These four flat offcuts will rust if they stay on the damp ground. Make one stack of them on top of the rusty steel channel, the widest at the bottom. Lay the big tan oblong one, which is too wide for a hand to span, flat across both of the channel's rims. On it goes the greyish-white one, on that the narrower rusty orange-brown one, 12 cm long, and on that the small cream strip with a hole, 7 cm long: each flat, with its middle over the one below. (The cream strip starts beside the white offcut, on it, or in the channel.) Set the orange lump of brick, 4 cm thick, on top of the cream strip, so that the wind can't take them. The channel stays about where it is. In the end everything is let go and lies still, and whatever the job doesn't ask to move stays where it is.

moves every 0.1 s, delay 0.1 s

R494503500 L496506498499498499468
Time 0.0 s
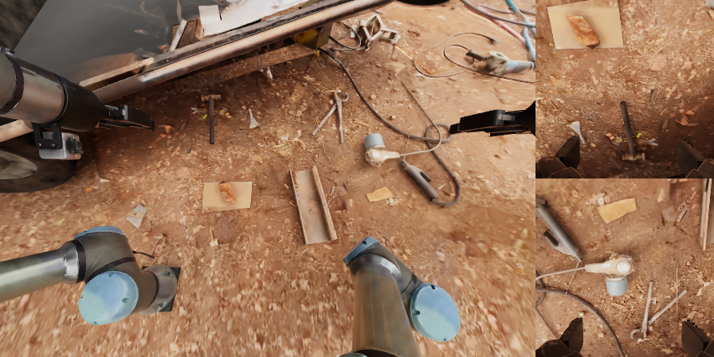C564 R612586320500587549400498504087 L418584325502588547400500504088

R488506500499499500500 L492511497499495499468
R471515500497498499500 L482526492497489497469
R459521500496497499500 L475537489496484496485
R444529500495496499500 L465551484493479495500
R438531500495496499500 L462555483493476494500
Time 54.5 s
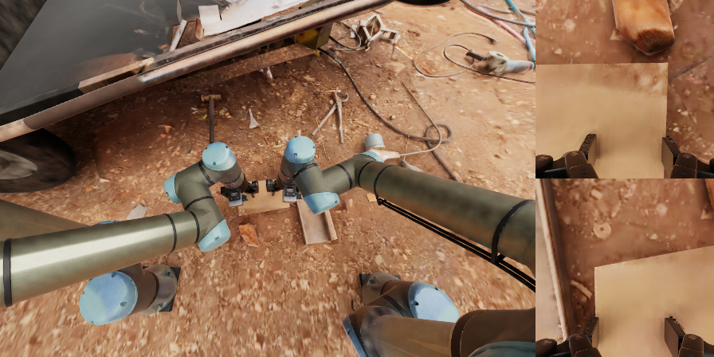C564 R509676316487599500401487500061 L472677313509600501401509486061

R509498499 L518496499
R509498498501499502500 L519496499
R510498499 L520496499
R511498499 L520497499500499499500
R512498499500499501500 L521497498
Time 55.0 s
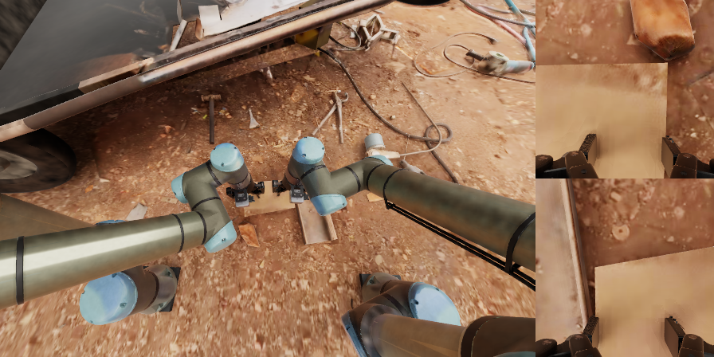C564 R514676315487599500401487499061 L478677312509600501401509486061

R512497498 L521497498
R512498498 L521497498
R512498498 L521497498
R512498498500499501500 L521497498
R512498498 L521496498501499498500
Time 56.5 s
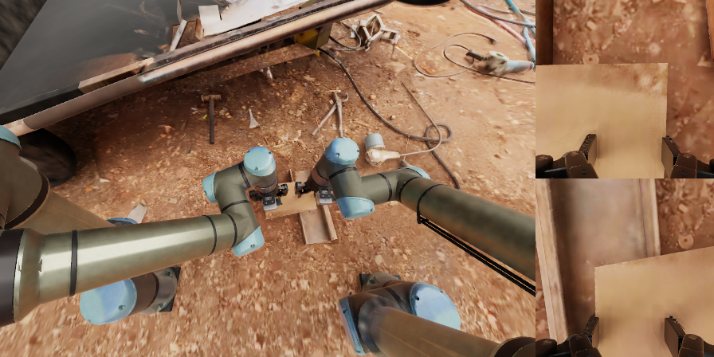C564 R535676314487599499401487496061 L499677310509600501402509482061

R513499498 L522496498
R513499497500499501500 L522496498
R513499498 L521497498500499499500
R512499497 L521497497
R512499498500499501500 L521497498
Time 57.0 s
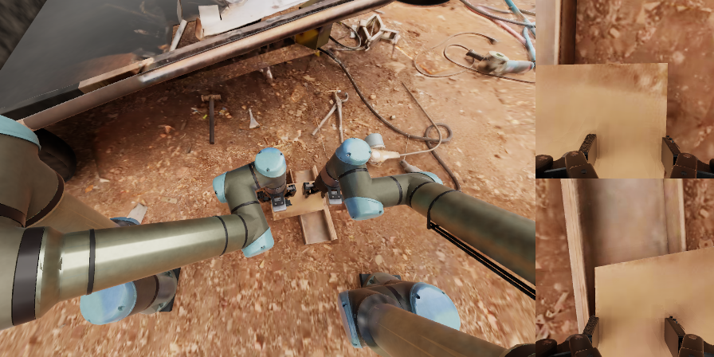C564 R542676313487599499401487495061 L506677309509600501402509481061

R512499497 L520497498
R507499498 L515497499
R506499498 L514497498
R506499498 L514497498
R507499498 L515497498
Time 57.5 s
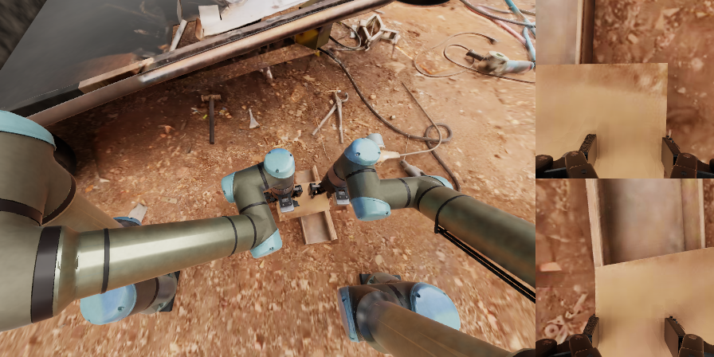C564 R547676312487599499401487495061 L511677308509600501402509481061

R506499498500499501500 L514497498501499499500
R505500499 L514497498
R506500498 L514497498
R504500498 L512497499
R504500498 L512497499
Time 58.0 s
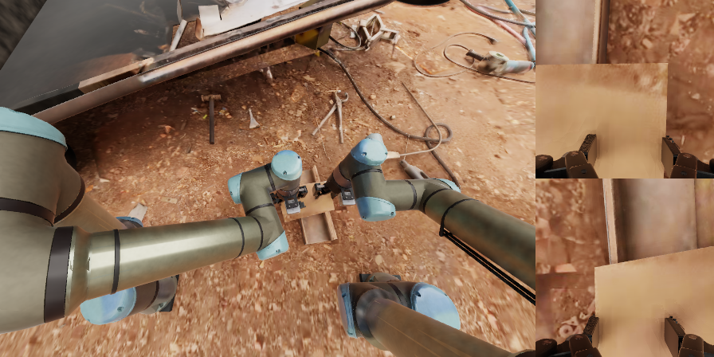C564 R551676312487599499401487494061 L515677307508600502402509480061

R503500499 L511498499
R503500498 L511498499
R502500498 L510498499
R501500498500499501500 L510498499
R501501499 L509498499
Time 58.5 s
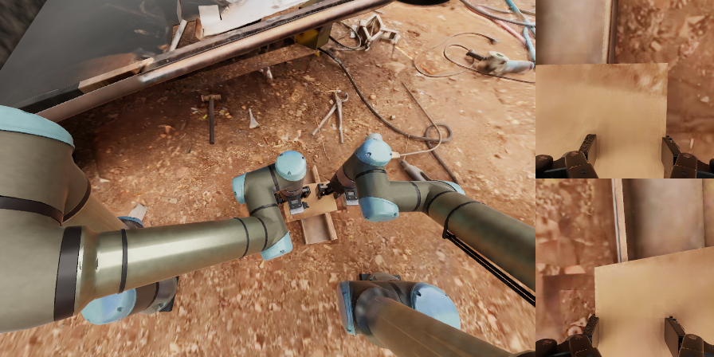C564 R554676312487599499401487494061 L518677307509600502402509480061

R501501499 L509498499
R501501498 L509498499
R500501498 L508499499
R499501499 L508499499
R499501499 L508498499
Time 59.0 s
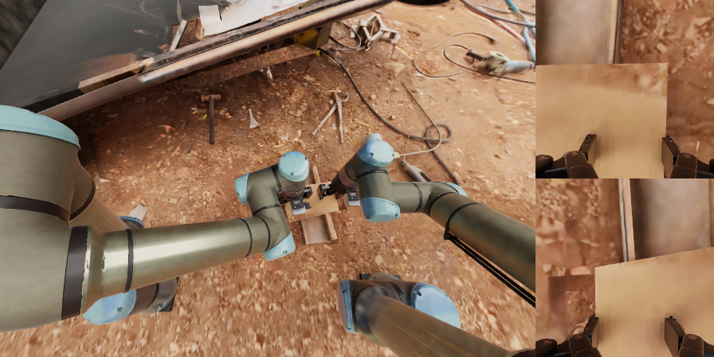C564 R556676312488599499401488493061 L519678307508600502402509480061

L507498499
R499501499 L507498499
R499501499 L507499499
R499502499 L507499499
R499502499 L507499499
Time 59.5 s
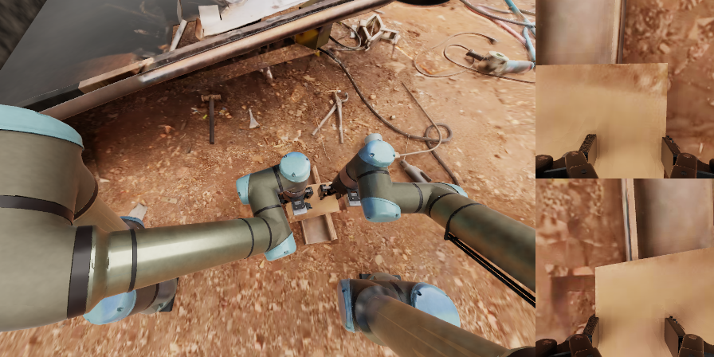C564 R556677312488599499401488493061 L520679307509600502402509480061

R499502499 L507499499
R498502499 L507499500
R497502499 L507499499
R497502499 L507499500
R498502499 L507499499
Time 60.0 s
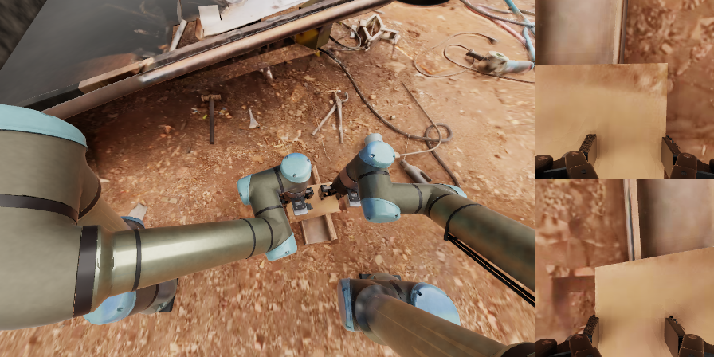C564 R557678312488599499401488493061 L521679307508600502402508480061

R497501499 L506498499
R497501499 L506497499
R497500499 L505497499
R497500499 L505497499
R497500499 L505497499
R497500499 L505497500
R497500499 L505497500
R497500499 L506497500
R497500499 L505497500
R497500499 L505497500
R497500499 L505497499
R497500499 L505497499
R498501499500499502511 L504496499500500498527
R500503499500499502511 L502496499500500498527
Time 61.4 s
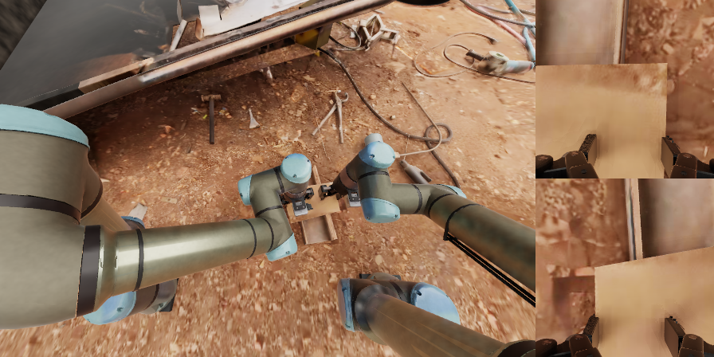C564 R557678312488599499401487493061 L521680307508600502402509480061

R503502499500500501511 L499495499500500498527
R508500500 L494496499500500500514
R506491500 L496488499
R503484500 L498482499
R516477503500505500500 L485473499
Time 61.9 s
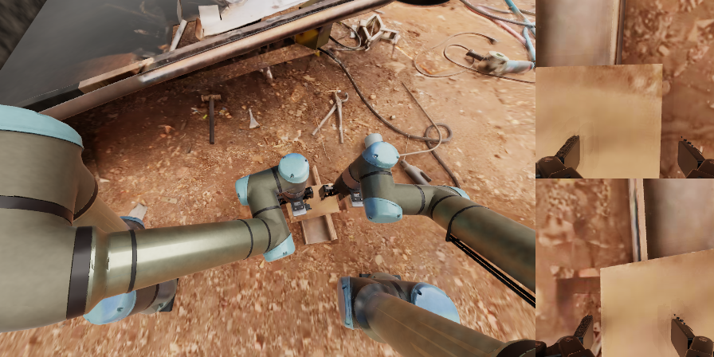C564 R558677311486599498401486493072 L520678306509600502402509480088

R530477504500510499500 L470468498
R548483507499528497500 L445476497500503500500
R555491507498542496500 L432486496500507501500
R568498509497553495500 L423496495500508501500
R575500508497552495500 L425496495500507501500
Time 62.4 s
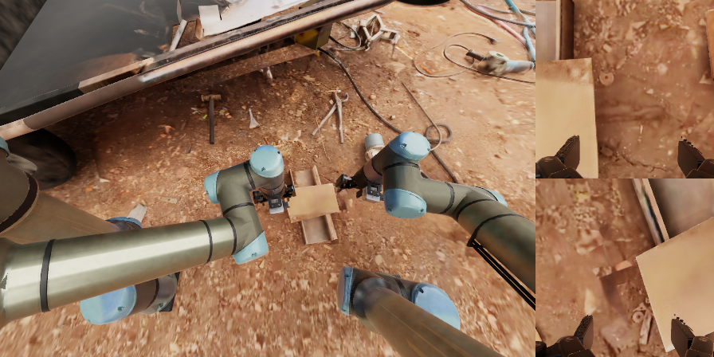C564 R576670314490599501406490531072 L499669305508600501401508485088

R578500509497552495500 L424497495500506501500
R576500509497552495500 L424497495500506501500
R562504507497546496500 L424497495500506501500
R549508506497539496500 L424498495500506501500
R532519504499521498500 L424498495500506501500
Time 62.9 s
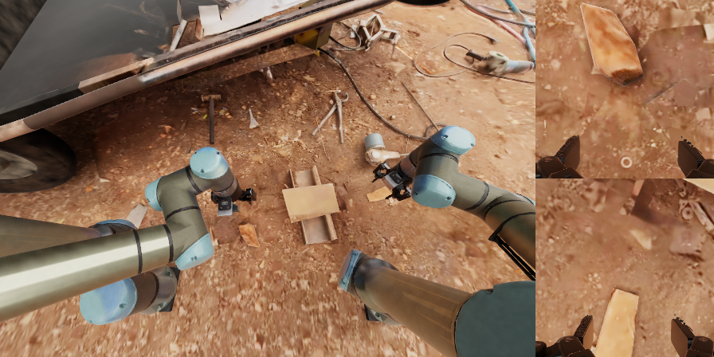C564 R608671318499600501456499590072 L464669303506600500400506495088

R524527503500509499500 L424498495500506501500
R512526500 L424498495501506501500
R505519500 L424498495501506501500
R500509499 L424498495501506501500
R500504499 L424498495500506501500
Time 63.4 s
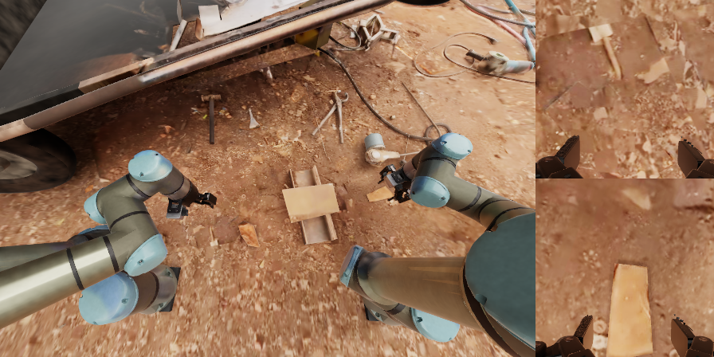C564 R616680319500600500469500595072 L428669301504600500400504505088

L423499495500506501500
L423499495500506501500
L424499495500506501500
L424499494500506501500
L423499494500506501500
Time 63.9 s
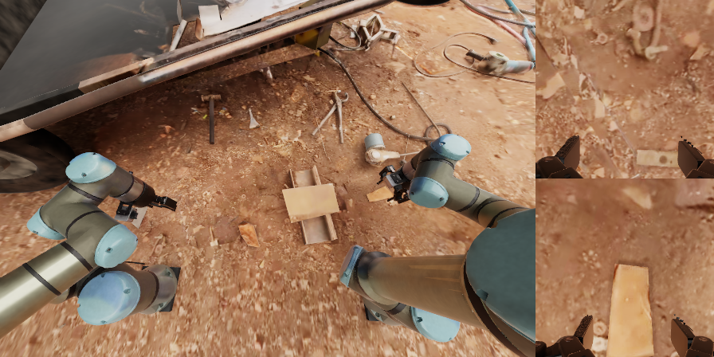C564 R616680319500600500469500595072 L393668299502600500401502515088

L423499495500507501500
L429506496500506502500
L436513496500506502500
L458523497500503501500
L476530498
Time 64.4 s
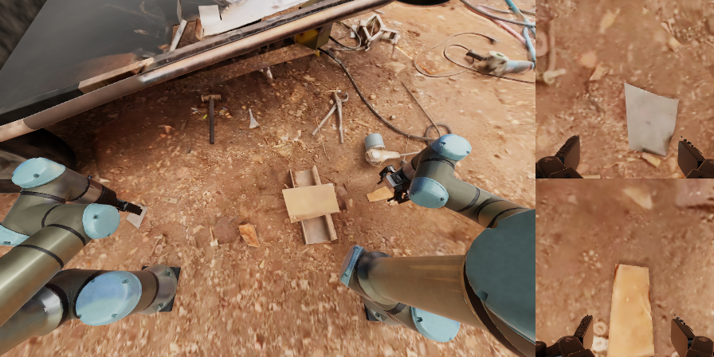C564 R616680319500600500469500595072 L361671297500600500403500524088

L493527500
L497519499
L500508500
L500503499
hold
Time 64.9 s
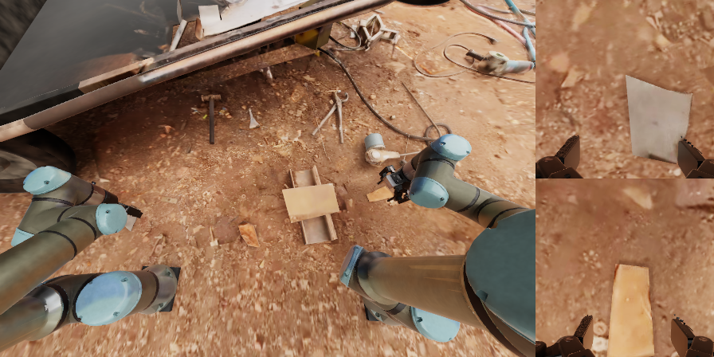C564 R616680318500600500469500595072 L357680297500600499403500525088

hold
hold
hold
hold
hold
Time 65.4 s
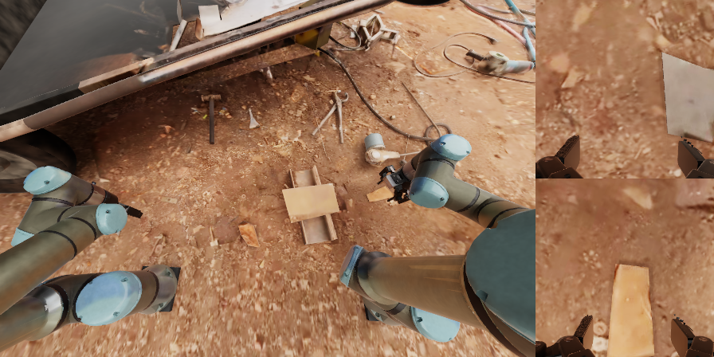C564 R616680318500600500469500595072 L357680296500600499403500525088

R501504501500500500493 L493500499
R501508501500500500493 L487501497
R502516502500500500494 L471502493
R501521501 L460503490
R501522501 L456503489
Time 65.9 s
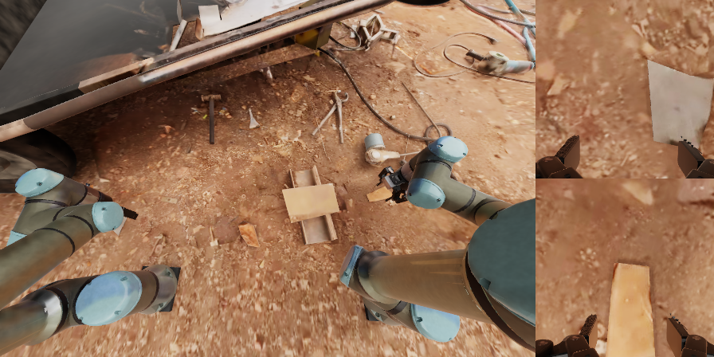C564 R617684319500600500469500595065 L350681295500600500403500525088

R500518500 L461503490
R500512500 L473502493
R500508500 L482501495
R500504500 L492501498
R500502500 L496501499
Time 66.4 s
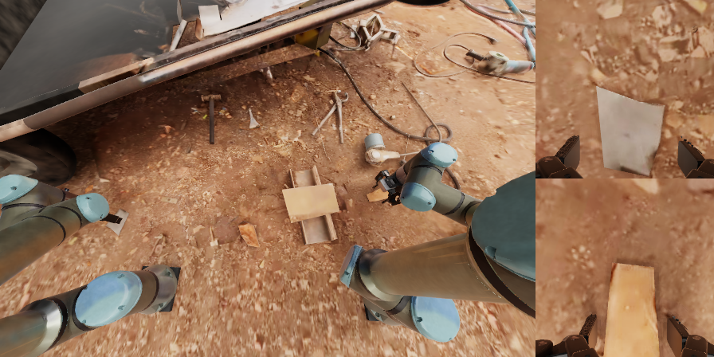C564 R617690319500600500469500595065 L336681291500600500403500525088

hold
hold
hold
R500501500
R500501500
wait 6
R500501500
R500501500
hold
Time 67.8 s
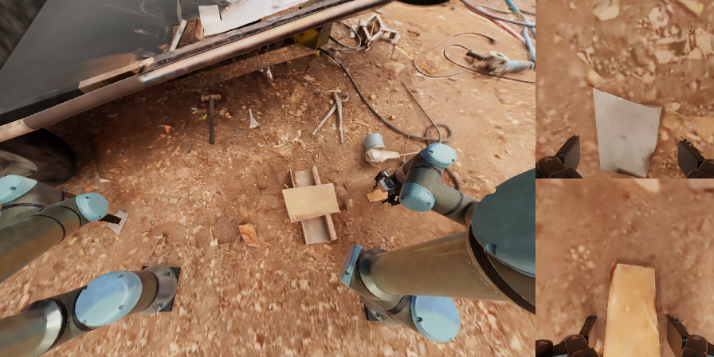C564 R617691319500600500469500595065 L336681291500600499403500525088

hold
hold
hold
hold
hold
R500501500
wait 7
R500498500
R500496500
R500496500
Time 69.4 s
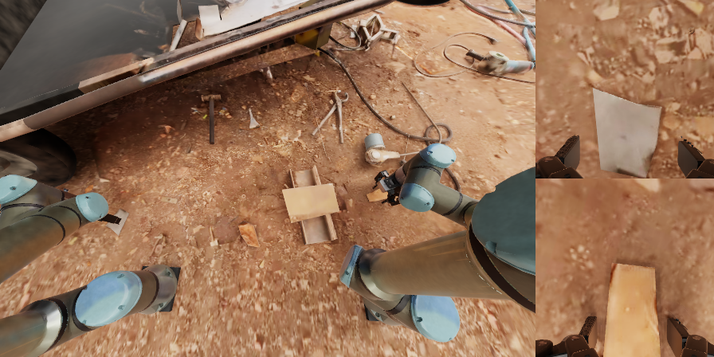C564 R616691319500600500469500595065 L336681291500600499403500525088

R501497502
R501499502
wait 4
R500499500
R500498500
hold
hold
hold
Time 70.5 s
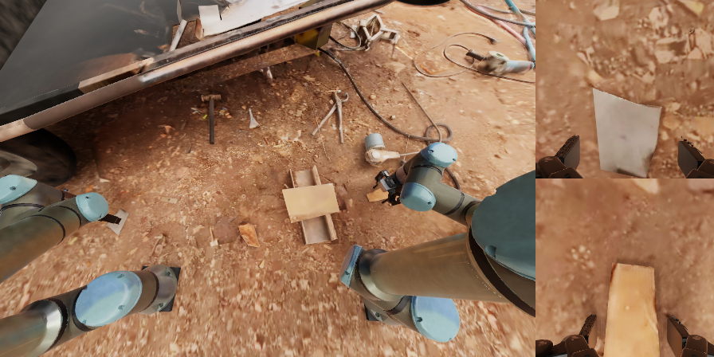C564 R617690319500600500469500595065 L336681291500600499403500525088

hold
hold
hold
R500501500
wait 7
R500501500500500500460 L500504500
R500500500500500500460 L500508500
R500500500500500500460 L500515499
R500500500500500500460 L500520499
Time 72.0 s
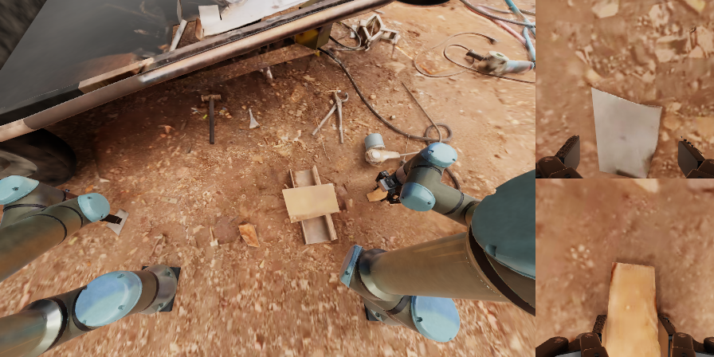C564 R617690319500600500469500595048 L336683291500600500403500525088

R500500500499500500460 L501520499
R500500500499500500460 L501517499
R500497500 L501511499
R500495500 L500508500
R500488500 L500503500
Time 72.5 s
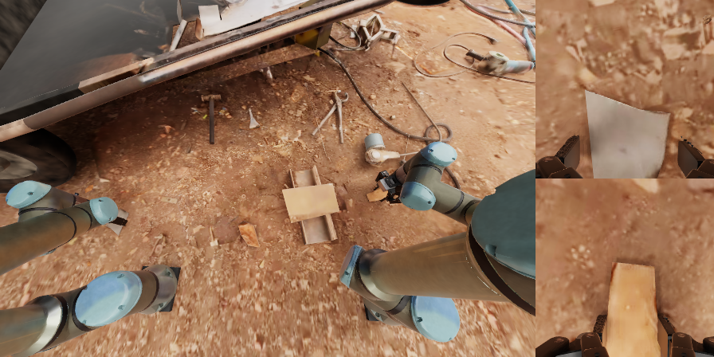C564 R617690319500600499469501595048 L336690291500600500403500525088

R500482501
R501480501
R501483501
R501490501
R501495501
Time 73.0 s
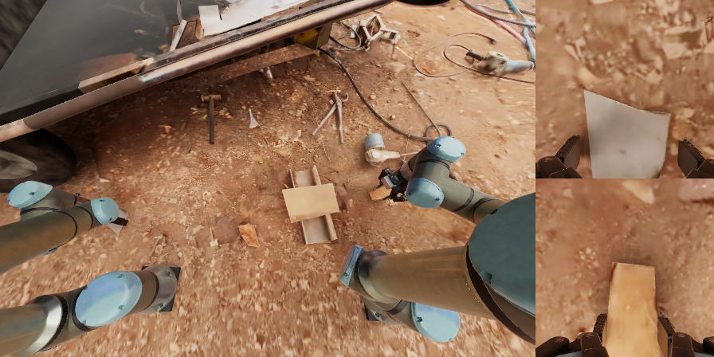C564 R616683319500600499469501595048 L336691291500600499403500525088

hold
hold
R498495499 L500499500501500500460
R495491498501502500490 L500499500501500500460
R487481494501504500490 L500499501501500500460
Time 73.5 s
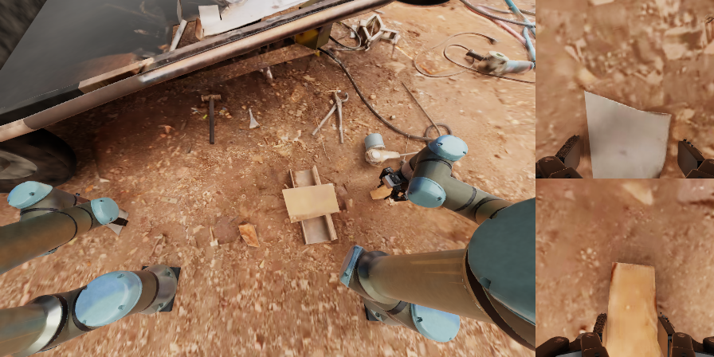C564 R616682319500600500469500595048 L336691291500600500403500525079

R481475491500505500490 L500500501500500500460
R479473490500505500490 L500500501500500500460
R483476492500504500490 L500500500500500500460
R488483495500503500490 L500497500500500500460
R492489497 L500495500
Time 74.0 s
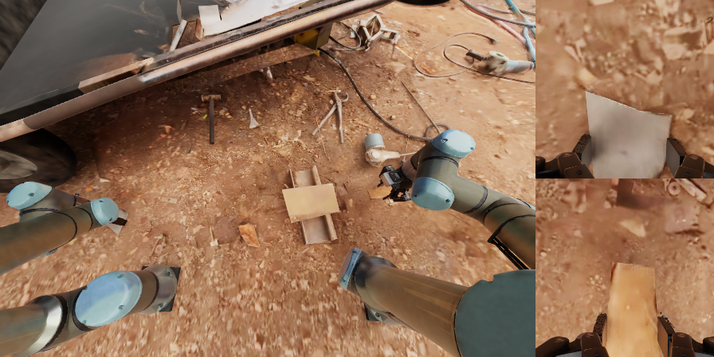C564 R609672315500600500476500597048 L336691291500600500403500525069

R496496499 L500488501
R499498500 L500483501
L500481501
L500484501
L500491501
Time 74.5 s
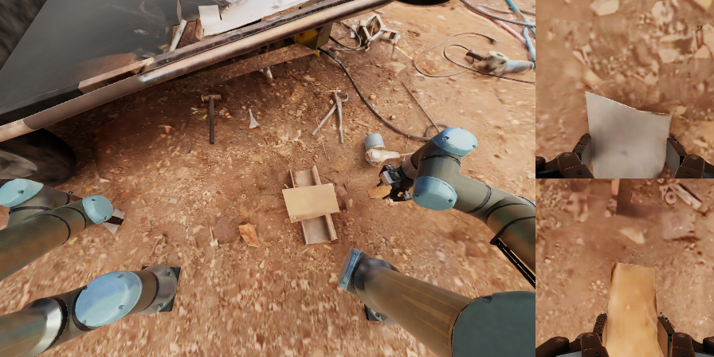C564 R608670315500600500477500597048 L336685291500600500403500525069

L500496501
hold
hold
L502493502
L504487503
L517475507
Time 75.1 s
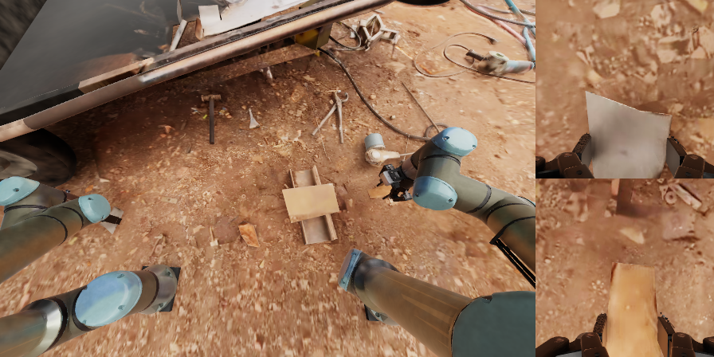C564 R608670315500600500477500597048 L336682291500600500403500525069

L529468510
L549472517500505500490
L561482520500510500490
L570493522500512500490
L570495521500511500490
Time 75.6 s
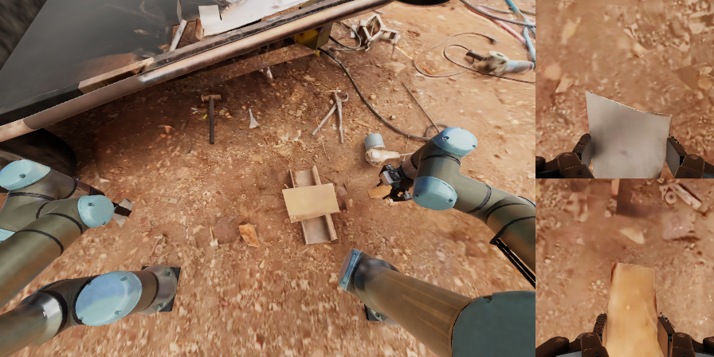C564 R608670315500600500477500597048 L355672298500600500405500532069

L571498521500510500490
L571497521500510500490
L571498520500510500490
L571498519500510500490
L572500514499510500490
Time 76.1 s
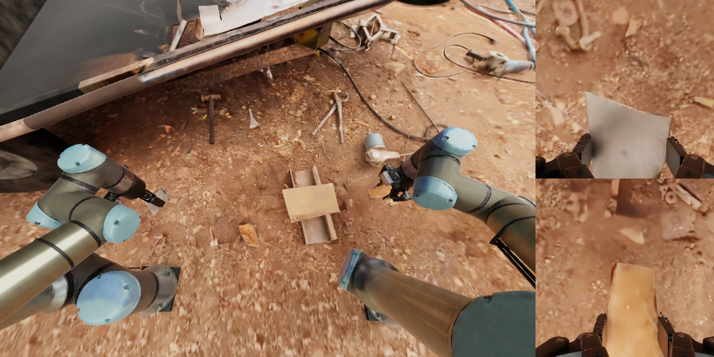C564 R608670315500600500477500597048 L388670307500600501412500547069

L573500511499510500490
L574500505499511500490
L574501502500511500490
L574501500500511500490
L574501500500510500490
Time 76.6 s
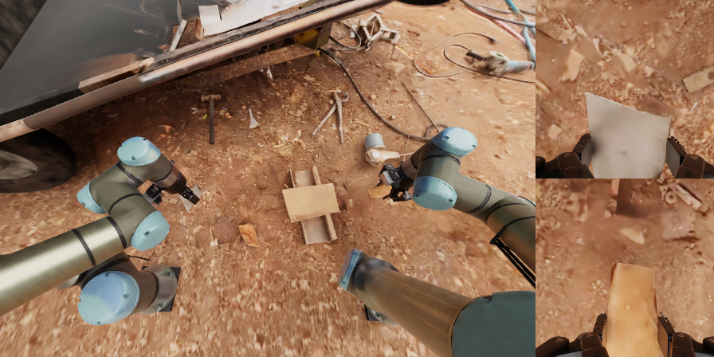C564 R608670315500600500477500597048 L422669310500600500421500562069

L574501500500510501490
L574502499500510501490
L574502500500510501490
L573502500500510500490
L573502500500510500490
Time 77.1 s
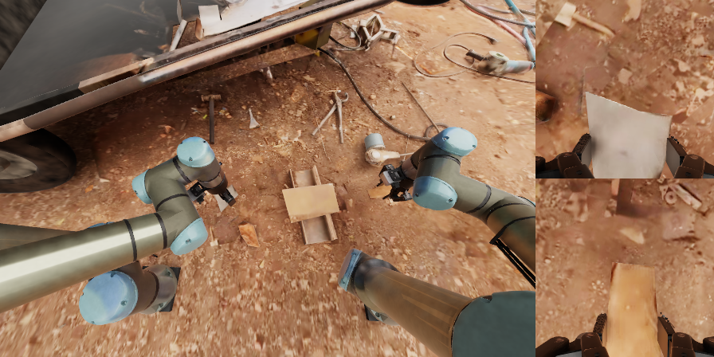C564 R608670315500600500477500597048 L457669310500600500432500574069

L574502499499511500490
L574502499499511501490
L574502499499511501490
L573502499500510501490
L573503500500510500490
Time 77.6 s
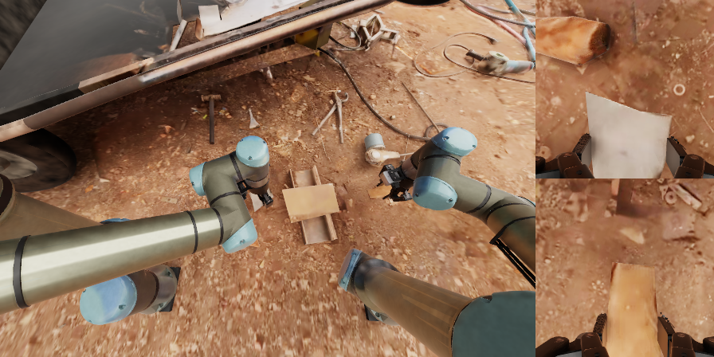C564 R608670315500600500477500597048 L491669310500600500446500584069

L572503500500510500490
L572503500500510500490
L566504499500511501490
L560506499500513501490
L549511499500509501490
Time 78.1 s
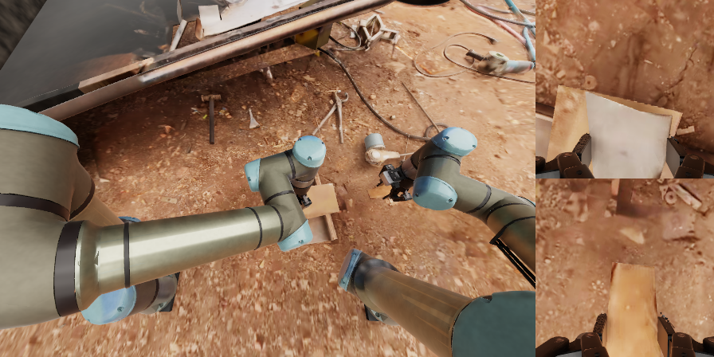C564 R608670315500600500477500597048 L524669310500600500461500592069

L542515500500504501490
L525522500
L513525500
L503521500
L501516500
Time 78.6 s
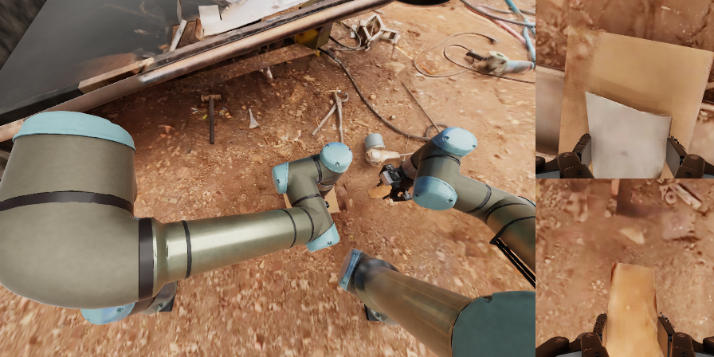C564 R608670315500600500477500597048 L538676309500600500466500594069

L499509500
L499506500
L499504500
L499503500
L499503500
L499503500
L499503500
L499503500
L499503500
L500502500
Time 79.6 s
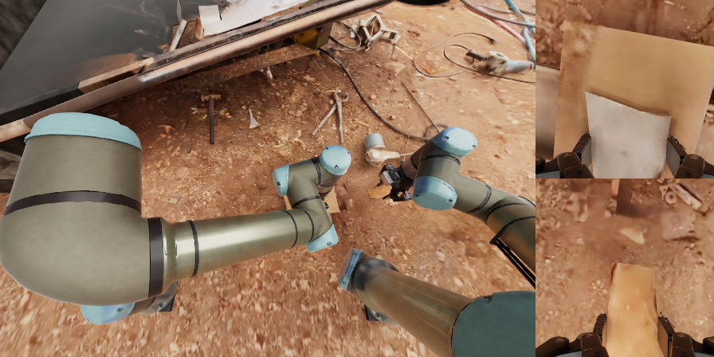C564 R608670315500600500477500597048 L538678309500600500466500594069

hold
hold
hold
hold
L500500500500500500518
L500500500500500500518
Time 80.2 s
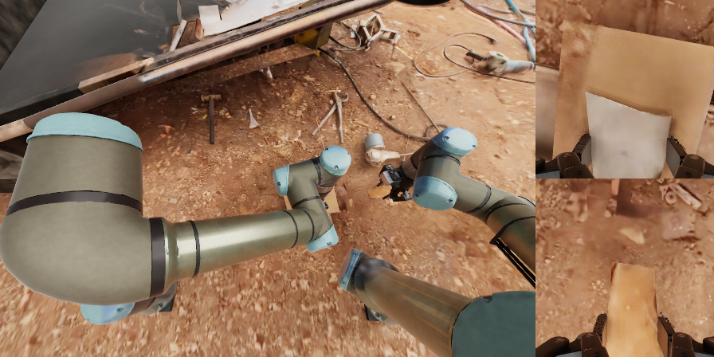C564 R608670315500600500477500597048 L538679309499600500466500594069

R493500499 L500493500500500500518
R487500499 L499486500500500500514
R469500497 L483476500
R457500495 L467469501500501499500
R441500493 L443477502500505499500
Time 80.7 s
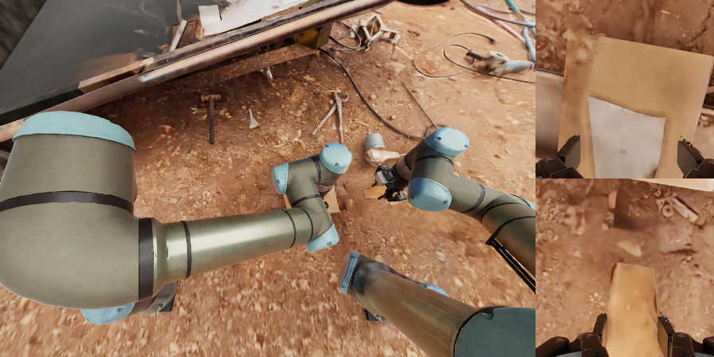C564 R601670314500600500477500597048 L535674309499600500466500594087

R436500493 L431487503500509499500
R431500493 L423495503500510499500
R431500493 L424496503500509499500
R432500493 L424497502500507499500
R432500494 L424497502500507499500
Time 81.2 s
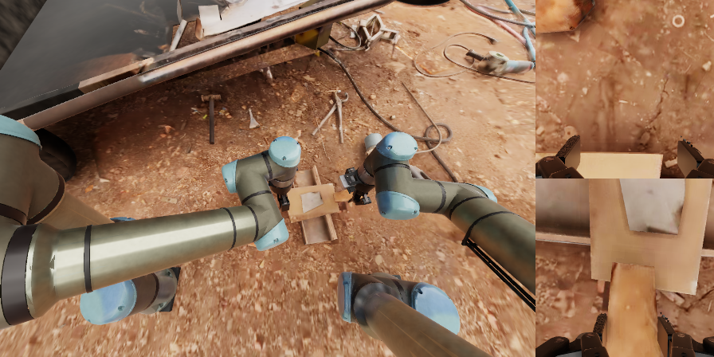C564 R570670311500600500477500597048 L503670310499600500478500598087

R438500494 L424497502500507499500
R443501495 L424497502500508499500
R453505496 L424497502500508499500
R459508497 L424497502500508499500
R474514498 L424498502500508499500
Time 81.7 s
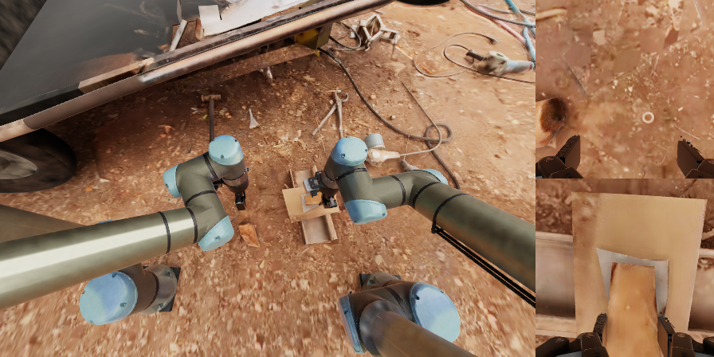C564 R544671309500600500477500597048 L467670311499600500490500600087

R484517499 L424498501500507500500
R495516499 L423498501500507500500
R498511499 L423498502501507500500
R500505499 L423498502501508499500
R500502500 L423499502500508499500
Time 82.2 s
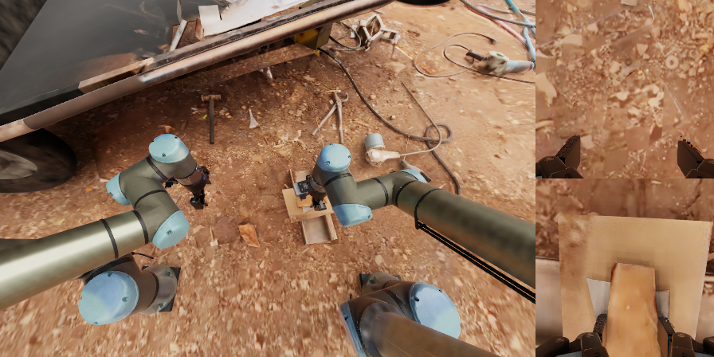C564 R538677309500600500476500597048 L432670312499600500502500600087

L423499502500508499500
L423499501500507500500
L429503501501508500500
L434507501500508500500
L454518501500505499500
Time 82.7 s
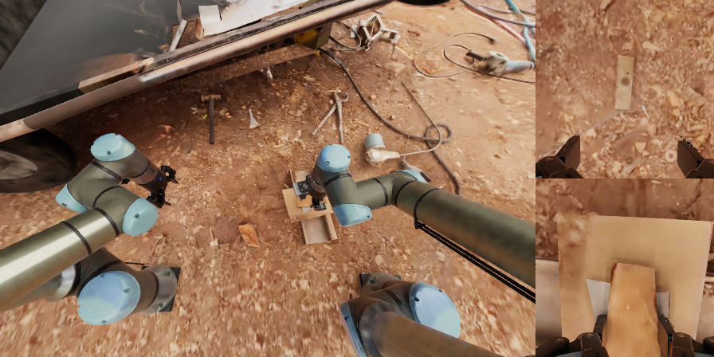C564 R538677309500600500477500597048 L397670313500600500515500599087

L471526500
L489525499
L496518499
L500508499
L500504500
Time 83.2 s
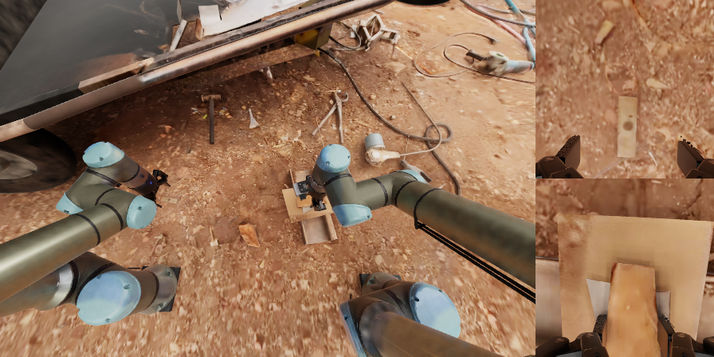C564 R538677309500600500477500597048 L387679314500600500518500598087

hold
hold
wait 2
R500500500500501500518 L499503500501501500469
R500500500500501500518 L497507500501501500469
R500493500500501500518 L496515499500501500470
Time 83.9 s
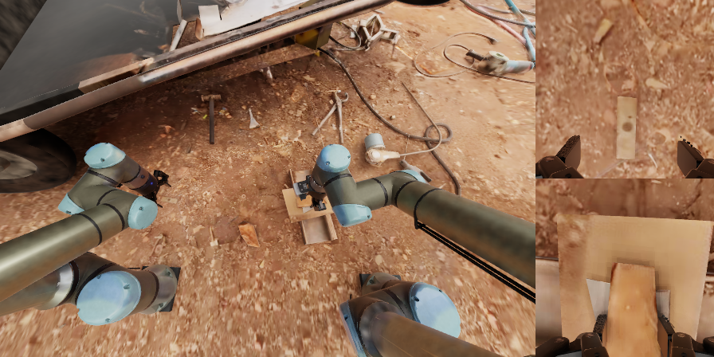C564 R538677309500600500477500597050 L387680314500600500519500598079

R500486500500500500514 L496520499499501501485
R510470501 L498520499
R520460502 L499517499
R546469504 L499511499
R565485505 L499507499
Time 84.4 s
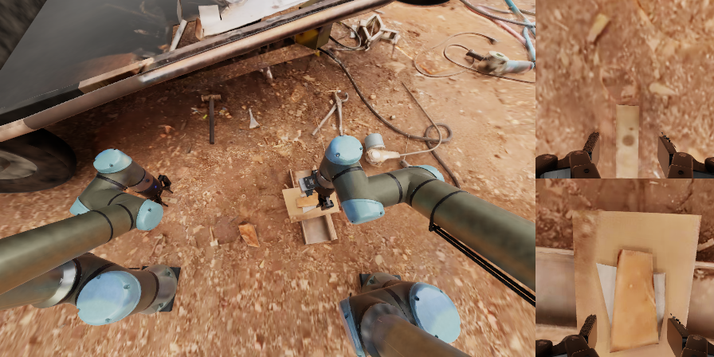C564 R544667309500600499477501597066 L386688314500600500520500598056

R578498504 L499503500
R578498504
R578500504
R578499504
R573499504
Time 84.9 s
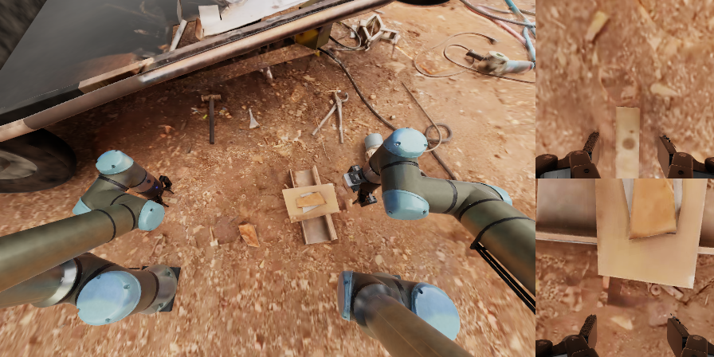C564 R578665311500600500477500597066 L386689314500600500520500598056

R568499503
R555500503
R546500502
R530499503
R521499502
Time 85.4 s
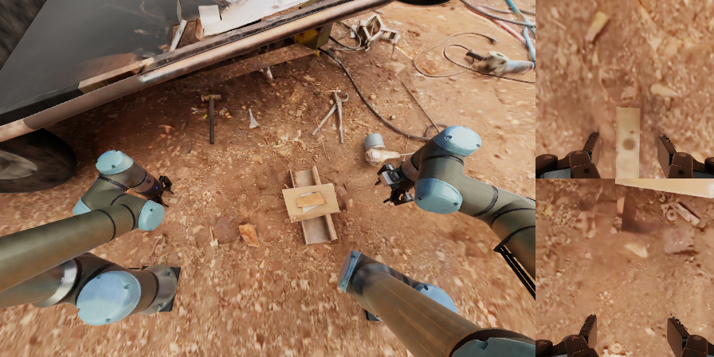C564 R605665312500600500478500597066 L386689314500600500520500598056

R508499501
R504499500
hold
hold
L500500500500500500460
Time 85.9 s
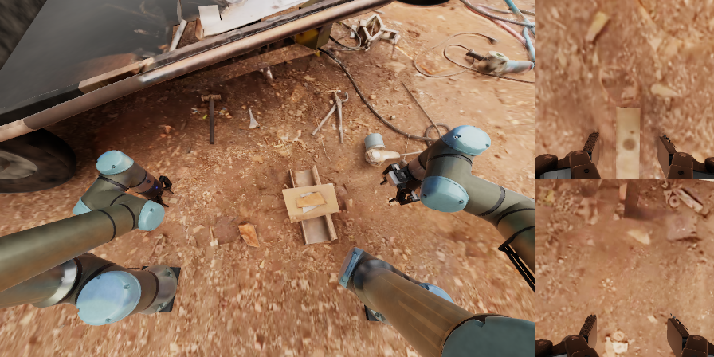C564 R608665312500600500477500597066 L386689314500600500520500598056

L500500500500500500460
L500500500500500500460
L500500500500500500460
L500500500500500500476
L500500500500500500479
